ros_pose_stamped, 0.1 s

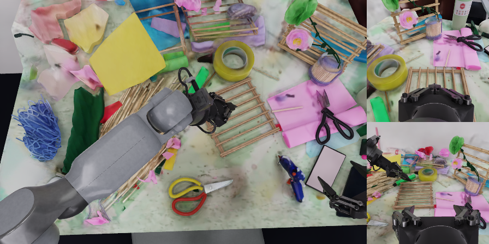R 298 -327 220, 79 22 -56, 26 -96 -1, 89. L 525 -154 99, 19 -68 -71, -96 -27 0, 0. Camera 266 35 960, 27 -4 -96, -16 -99 -1
right_pose: {position: {x: 0.2983, y: -0.3267, z: 0.2196}, orientation: {x: -0.877, y: -0.113, z: -0.462, w: 0.068}}
right_gripper: {position: 0.0894}
left_pose: {position: {x: 0.5251, y: -0.1536, z: 0.0994}, orientation: {x: 0.735, y: -0.559, z: 0.307, w: 0.231}}
left_gripper: {position: 0.0000}

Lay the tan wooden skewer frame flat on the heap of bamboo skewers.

left_pose: {position: {x: 0.5231, y: -0.1536, z: 0.0979}, orientation: {x: 0.735, y: -0.560, z: 0.305, w: 0.231}}
